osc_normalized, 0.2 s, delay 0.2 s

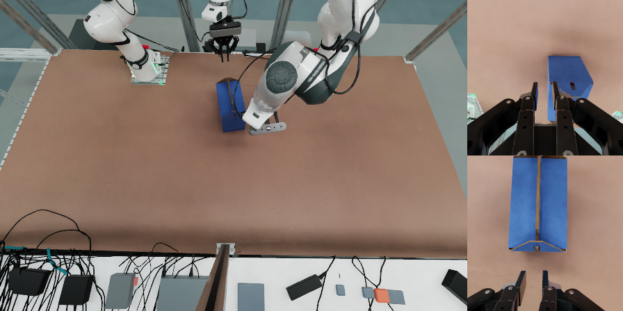R 133 -20 267, 25 5 -97, 19 -98 0, 24. L 453 117 269, -25 -4 -97, 19 -98 0, 24. Camera 839 28 932, -32 0 -95, -2 100 1

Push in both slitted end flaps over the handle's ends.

[0.000, 0.000, 0.000, 0.000, 0.000, 0.000, 0.46, 0.000, 0.002, -0.005, 0.000, 0.000, 0.000, 0.46]
